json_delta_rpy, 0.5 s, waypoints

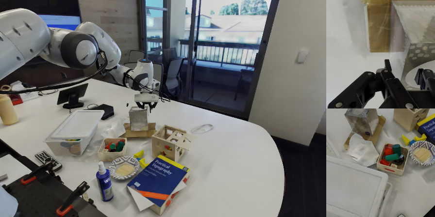R 806 52 164, 21 13 -97, -52 86 1, 36. Camera -8 -539 658, 78 45 -43, 50 -86 0

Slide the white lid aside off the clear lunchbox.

{"arm": {"position": {"x": -25.0, "y": 2.9, "z": 60.3}, "rotation": {"roll": -0.8, "pitch": 0.5, "yaw": -0.5}, "grip": 0.52}}
